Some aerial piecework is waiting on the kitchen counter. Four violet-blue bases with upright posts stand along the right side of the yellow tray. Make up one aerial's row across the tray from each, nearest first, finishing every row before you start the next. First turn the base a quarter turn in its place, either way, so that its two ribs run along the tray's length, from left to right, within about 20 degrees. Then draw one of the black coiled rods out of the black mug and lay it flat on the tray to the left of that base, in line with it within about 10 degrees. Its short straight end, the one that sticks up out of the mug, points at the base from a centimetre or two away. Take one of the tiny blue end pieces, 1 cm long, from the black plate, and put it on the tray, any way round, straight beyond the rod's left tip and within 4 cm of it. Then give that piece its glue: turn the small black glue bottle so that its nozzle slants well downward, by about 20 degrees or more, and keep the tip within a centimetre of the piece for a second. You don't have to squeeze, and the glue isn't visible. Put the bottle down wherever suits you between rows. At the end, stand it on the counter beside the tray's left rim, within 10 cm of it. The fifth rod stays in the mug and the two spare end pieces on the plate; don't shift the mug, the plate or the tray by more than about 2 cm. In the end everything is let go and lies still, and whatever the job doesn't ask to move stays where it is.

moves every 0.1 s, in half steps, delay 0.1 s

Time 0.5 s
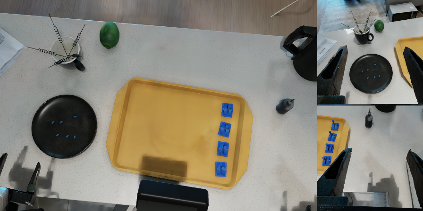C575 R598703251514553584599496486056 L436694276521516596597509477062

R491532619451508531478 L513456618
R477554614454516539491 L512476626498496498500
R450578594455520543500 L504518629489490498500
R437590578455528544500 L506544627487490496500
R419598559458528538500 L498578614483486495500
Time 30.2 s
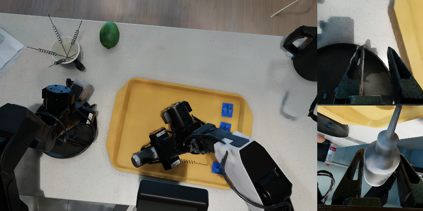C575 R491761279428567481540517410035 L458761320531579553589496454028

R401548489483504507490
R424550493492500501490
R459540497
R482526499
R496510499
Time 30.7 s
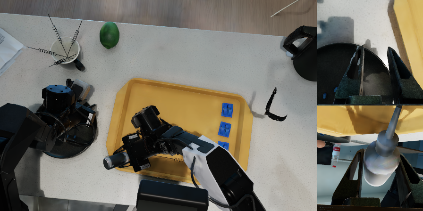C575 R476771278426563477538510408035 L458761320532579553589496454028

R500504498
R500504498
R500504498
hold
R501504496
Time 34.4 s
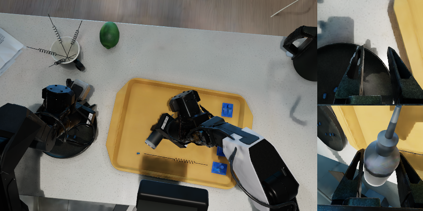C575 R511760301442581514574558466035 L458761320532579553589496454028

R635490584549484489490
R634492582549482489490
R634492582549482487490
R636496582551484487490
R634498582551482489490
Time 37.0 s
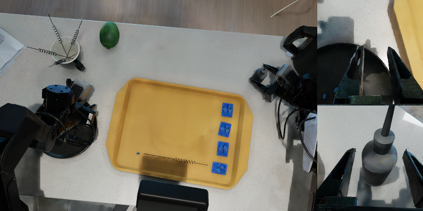C575 R585771348434535567571499571059 L458761320532579553589496454028

hold
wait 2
R512494486498500498500
R524488473
R531478458487510494500
R531468448478516490500
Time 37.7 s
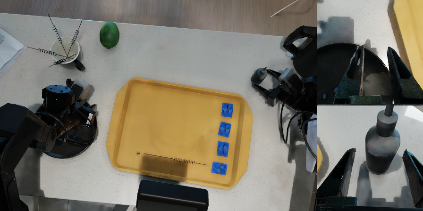C575 R589772343437540566573502568059 L458761320532579553589496454028

R505464434463524486500
R485468425453530484500
R452472413446532483475
R427472409446532481475
R410474402446530481486
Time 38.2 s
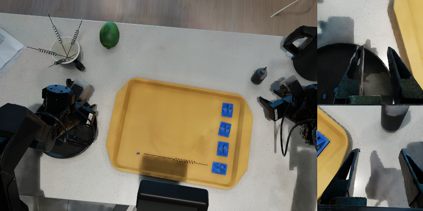C575 R587768324465575556591512540036 L458761320532579553589496454028

R403476399446530483500
R397478400446530483500
R395478401446528483500
R401478412451524484500
R412482418454524484500
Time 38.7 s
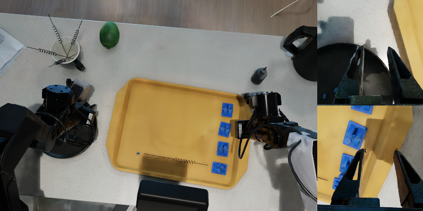C575 R566764298492598519600507502035 L458761320532579553589496454028

R435486440465518488500
R450494456474508492500
R474496480487504496500
R489498496
R494498501
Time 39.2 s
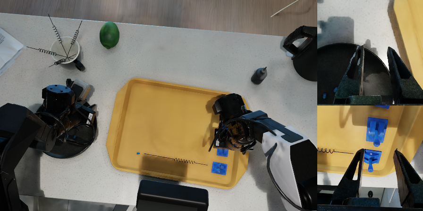C575 R557763289500600500600500491035 L458761320532579553589496454028

R494498501
R494498501
R494498501
hold
hold
hold
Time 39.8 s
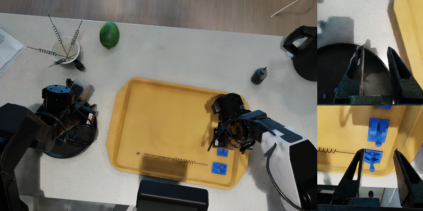C575 R556763289500600500600500492035 L458761320532579553589496454028

hold
R502512500502500500491
R504524499500500500491
R505538495498500500495
R505546495
R506542497
R506536497
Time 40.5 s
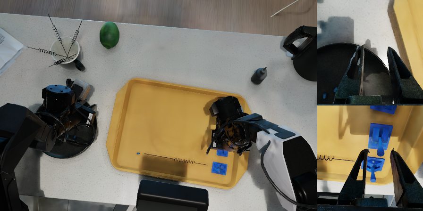C575 R556770289500600501600500491027 L458761320532579553589496454028

R506526499
R506518499
R504508499500500500473
R504502499500500500473
R502498502500500500487
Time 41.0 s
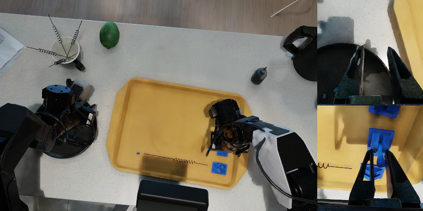C575 R556774289500600500600500491009 L458761320532579553589496454028

R502498502500500500491
R502498502500500500491
R504498499500500500491
R502496500500482500491
R502494502500466500491
R500494502500448500491 L478480512505488491500
R500496502500434502491 L456460526509476484500
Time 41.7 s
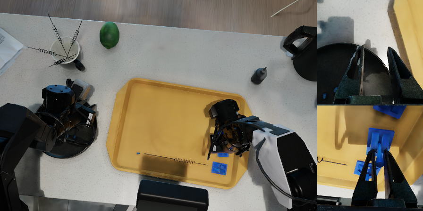C575 R556773288501600499599499516009 L458760320533578554589493455028

R500498502502428502491 L420434542516462477500
R502498502502428500491 L404416553519456470500
R503496504500426500491 L387412561523450468500
R502498502500426500491 L381414564525446467500
R500500502500428500491 L384432565524444465500
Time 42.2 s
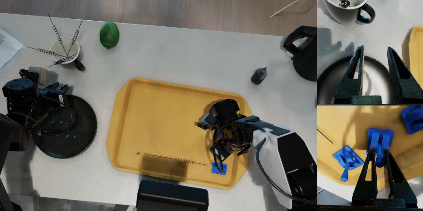C575 R556773288501600500565500576009 L435743333526560575595470490028

R500500502500428500491 L388446566526442465500
R500502502500436502491 L414478568525446467500
R500502502500444502491 L436508564519450468500
R502504502500460500491 L470522548512468478500
R502504502500476500491 L490522534508482488500
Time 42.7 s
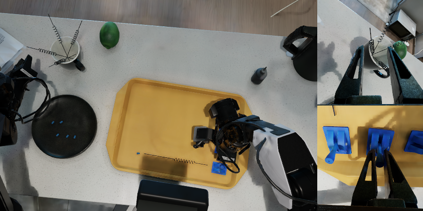C575 R556773288500600500515500599009 L415737348503540592579443522028

R502504502500488500526 L501512518505492493500
R502500502500498500526 L501502508
R502500502500500500519
hold
R503500504
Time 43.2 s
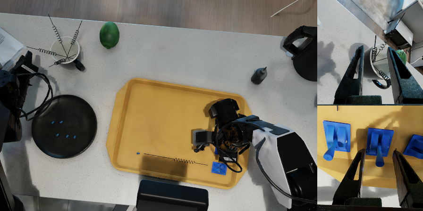C575 R556773288500600500510500600033 L416738350501538593577440524028

R503500504
hold
hold
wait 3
L504510513
L507518527
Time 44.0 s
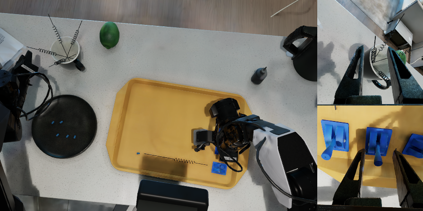C575 R557773289500600500510500599033 L415738351500537593577440523028

L513528536498500500490
L515532538498498500490
L513526528500500500494
L511520518
L503508508500500500482
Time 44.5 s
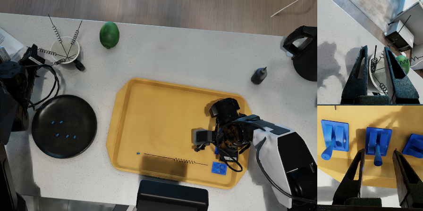C575 R557773289500600500510500599033 L418744358500537593577441524019

L503502504500500500482
L502500500500500500494
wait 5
L496490499
L489482498
L477466496
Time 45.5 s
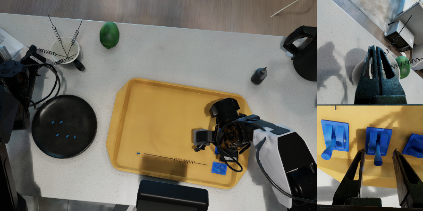C575 R557773289500600500510500599033 L418744359500538593577441524001

L467450496
L459428495
L457416495
L461406497
L465404496
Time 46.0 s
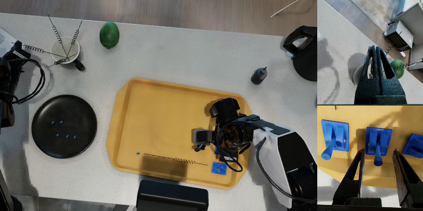C575 R557773289500600500510500599033 L409730357500539592576440525001

L475422496
L482438499
L492466499
L496486499
L498496498
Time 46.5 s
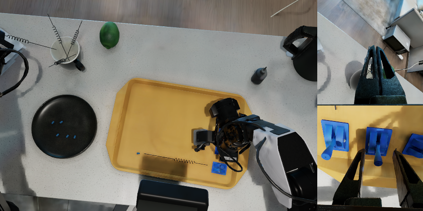C575 R557773289500600500510500599033 L406718356499537593576440524001

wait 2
R500484500503502504500 L527494491497512507500
R502468502503504508500 L556490484496522513500
R511454514512510520500 L595480475498534521500
R517446529518516531500 L618478465496542525500
R537458546524522544500 L632482456494546525500
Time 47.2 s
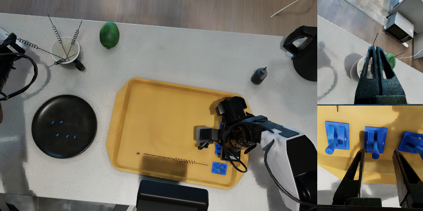C575 R557767291486599506516496599033 L421716352513541590588454509001

R547472559528526554500 L636484454497546527500
R567492571528530554526 L638492451496544525500
R575506580528532554526 L637498447494544525500
R583518591528532556515 L637504445494546525500
R588528594526530556500 L636506444494546525500
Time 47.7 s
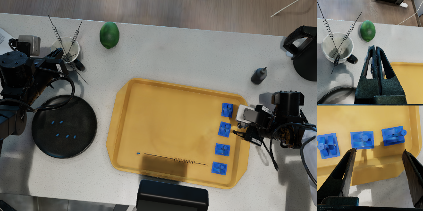C575 R569762311444573538542486590059 L453716340534552578594477474001

R590534598526530556500 L634512442494544525500
R589534600528530556500 L634516440494544525500
R581532591525526550500 L633522438494546525500
R573530581524522546500 L633528438494548525500
R551520558520516535500 L629536435493548528500
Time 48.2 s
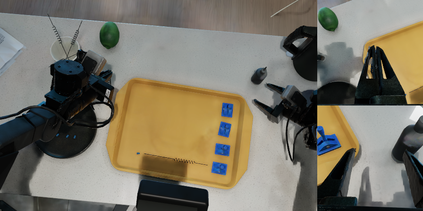C575 R588767334430529565567498574059 L484721325546565560580498441001

R535516538518512521500 L626538433493546528500
R516508520508506511500 L624542431493548530500
R506500509506502501500 L622548430493552530500
R503494504 L615554427493554532500
R500496502 L611560426492554536500
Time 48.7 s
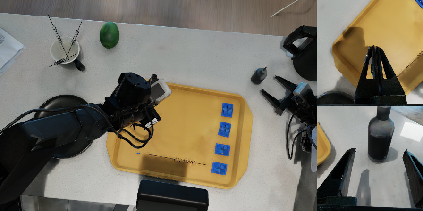C575 R593770339431518570571500570059 L513732309546581536547512412001

L603564425492558536500
L595568428492560538500
L570572439492554536500
L557572445493550532500
L534566464496534523500
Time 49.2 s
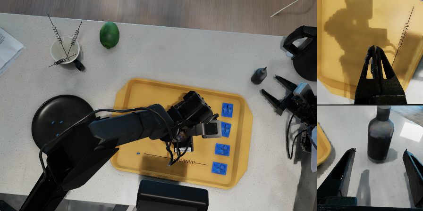C575 R593770339431518570571500570059 L532748292529595510494513401001

L522558478498520514500
L508540488499510506500
L504524497
L500510502
hold
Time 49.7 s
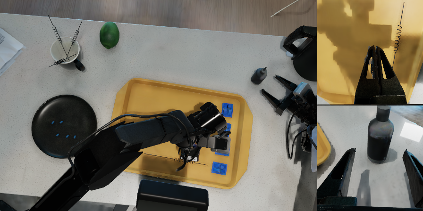C575 R593770339431518570571499570059 L535758289523597507484511402001

hold
hold
hold
L507506503500500500509
L514514502
L521526502
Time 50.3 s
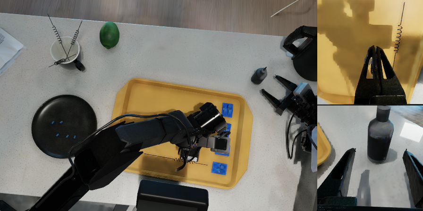C575 R593770339431517570571499570059 L536758290524597508485512402002

L522540498
L522548498
L522552498
L518554499
L516554501
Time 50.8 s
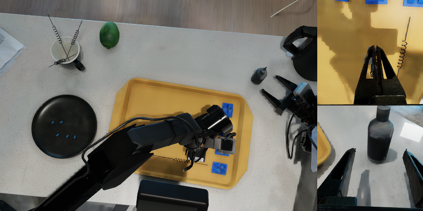C575 R593770339431517570571499570059 L541768290523597508484511402002

L513550502
L511548502
L507538503
L505530503
L504520501
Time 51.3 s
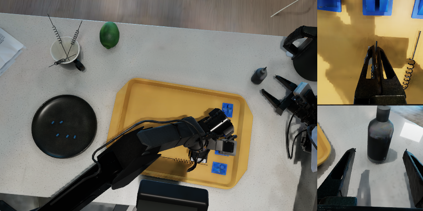C575 R593770339431517570571499570059 L543778290523597507484511402002

L504514499
L502508500
L502504500
hold
hold
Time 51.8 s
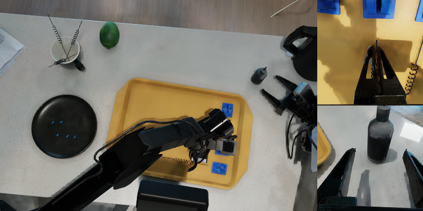C575 R593770339431517570571499570059 L543779291523597508484512402002

L500504498
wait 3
L502502498
L505504495
L503504495500498500514
L502502498500500500512
L502498500500500500506
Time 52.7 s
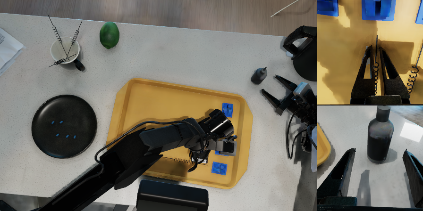C575 R593770339431517570571499570059 L544780290523597508485511402013

hold
hold
hold
L497486496
L495474495
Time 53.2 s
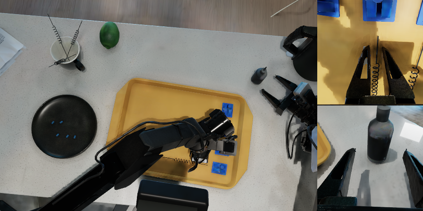C575 R593770339431517570571499570059 L544780290523597507485511402013

L493452495500500500517
L494436499502500500517
L496438503502500498510
L498450502
L498474500
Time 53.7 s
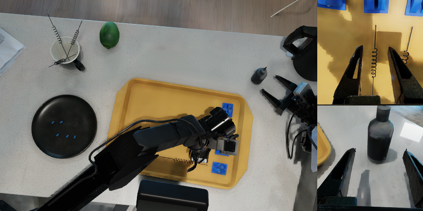C575 R593770339431517570571499570059 L542769289523597507484511402029

L500488500
L502496500
hold
hold
hold
